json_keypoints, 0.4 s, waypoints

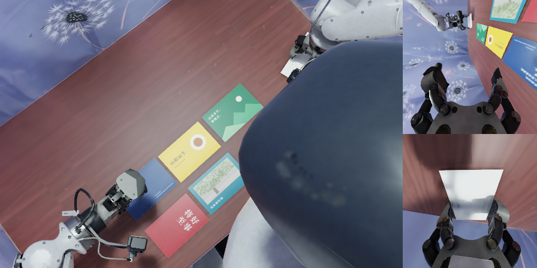R 270 -384 12, -1 0 -100, 97 25 -1, 84. L 303 164 154, 0 -96 -26, -1 26 -96, 102. Camera 171 98 1064, 13 -12 -98, -67 -74 0
{"right": {"points": [271.7, -383.8, 131.6, 219.7, -396.8, 12.1, 320.9, -370.8, 11.0]}, "left": {"points": [302.9, 279.8, 186.1, 303.0, 180.2, 95.6, 303.7, 147.9, 213.3]}}

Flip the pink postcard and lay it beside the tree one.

{"right": {"points": [280.7, -355.7, 173.8, 227.6, -361.7, 55.8, 323.0, -341.8, 52.2]}, "left": {"points": [302.8, 279.8, 186.0, 303.0, 180.2, 95.2, 303.7, 147.9, 213.7]}}
